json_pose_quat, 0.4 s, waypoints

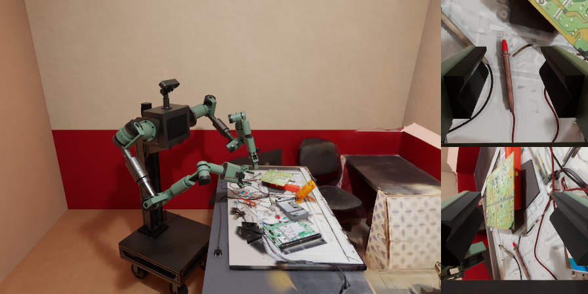R 700 -98 160, 44 79 -43, -1 -48 -88, 50. L 624 145 126, 27 1 -96, 62 -77 16, 39. Base. Head 0 40. Camera 1277 -1438 874, -47 81 -34, 87 50 0
{"right": {"position": [0.700, -0.098, 0.160], "rotation": [0.497, -0.837, 0.121, -0.193], "gripper": 0.050}, "left": {"position": [0.624, 0.145, 0.126], "rotation": [0.040, 0.931, 0.338, 0.130], "gripper": 0.039}, "base": [0.000, 0.000, 0.000], "head": [0.000, 0.697]}

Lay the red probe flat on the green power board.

{"right": {"rotation": [0.496, -0.837, 0.121, -0.193], "gripper": 0.052}, "left": {"position": [0.616, 0.134, 0.124], "rotation": [0.013, 0.927, 0.352, 0.129], "gripper": 0.040}}
